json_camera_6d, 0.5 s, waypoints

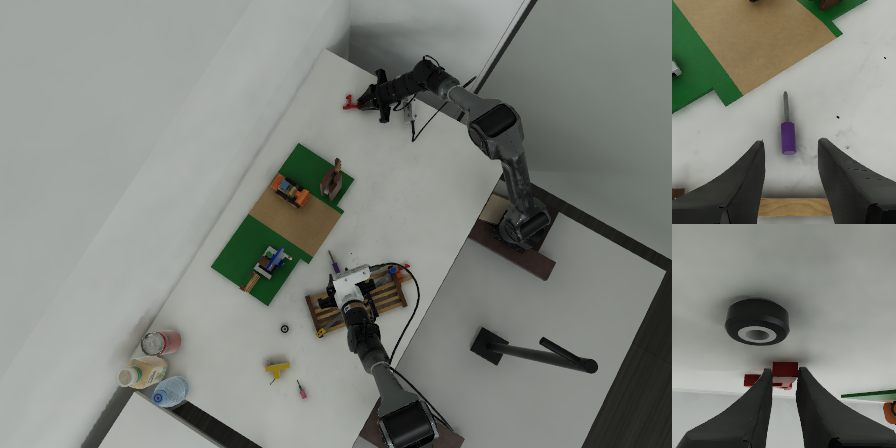R 75 -331 1496, -70 17 69, 6 98 -18, 15. L 10 134 1388, -24 -53 81, 94 -34 5, 36. Camera 1440, 0 -17 -99
{"right": {"position": [0.075, -0.331, 1.496], "rotation": [0.711, 0.081, 0.699, 0.064, 0.982, -0.179], "gripper": 0.015}, "left": {"position": [0.010, 0.134, 1.388], "rotation": [-0.247, -0.774, -0.582, 0.940, -0.338, 0.051], "gripper": 0.036}}

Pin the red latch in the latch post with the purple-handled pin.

{"right": {"position": [0.074, -0.332, 1.496], "rotation": [0.711, 0.079, 0.699, 0.063, 0.983, -0.175], "gripper": 0.000}, "left": {"position": [0.007, 0.129, 1.398], "rotation": [-0.237, -0.776, -0.584, 0.940, -0.336, 0.065], "gripper": 0.037}}
